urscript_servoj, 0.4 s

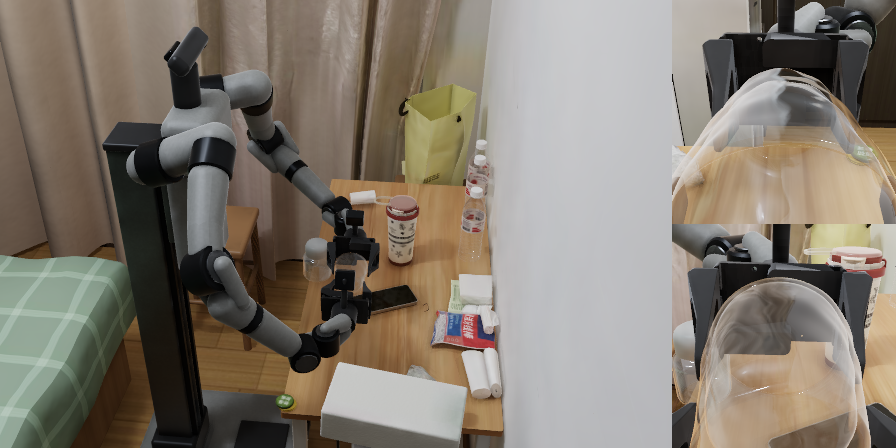R joints -24 58 -62 -81 56 -49 -68, 350 -116 175, 1 100 0, 100 -1 0, 64. L joints -4 42 -41 -104 25 -18 -50, 350 -59 175, 1 -100 -1, -100 -1 2, 78. Camera 474 -1535 1319, -9 82 -56, 99 11 0
servoj([-0.4132, 1.0076, -1.0819, -1.4139, 0.9731, -0.8536, -1.1871]) # right
rq_move(72) # right
servoj([-0.0617, 0.7257, -0.7189, -1.8191, 0.4416, -0.3186, -0.8793]) # left
rq_move(34) # left

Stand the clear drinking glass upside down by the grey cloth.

servoj([-0.4138, 1.0077, -1.0789, -1.4179, 0.9710, -0.8503, -1.1922]) # right
rq_move(188) # right
servoj([-0.0622, 0.7248, -0.7182, -1.8172, 0.4405, -0.3229, -0.8834]) # left
rq_move(0) # left
